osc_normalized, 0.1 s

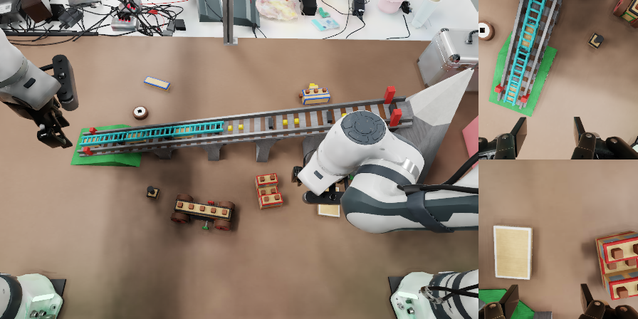R 299 -233 102, 10 -2 -99, 4 100 -1, 73. L 363 398 252, 0 0 -100, -94 -35 0, 57. Camera -1 -5 847, 45 -3 -89, 0 -100 3

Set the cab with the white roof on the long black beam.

[-0.017, -0.070, -0.034, 0.004, 0.026, -0.022, -0.65, 0.000, 0.000, 0.000, 0.000, 0.000, 0.000, -0.30]
